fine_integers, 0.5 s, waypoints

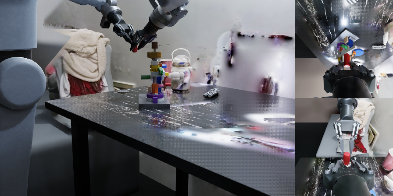R 551 106 211, 0 80 -61, 100 0 0, 33. L 552 113 233, 0 -79 -62, 100 2 -2, 22. Camera -278 -1018 304, 61 76 -22, 78 -62 0
55150,10563,21124,-16657,-16733,-8276,3322,55236,11350,23346,16574,17062,-8261,2186

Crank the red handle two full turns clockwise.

55276,6780,23960,-16690,-16728,-8297,3440,55240,11381,23334,16566,17068,-8259,0
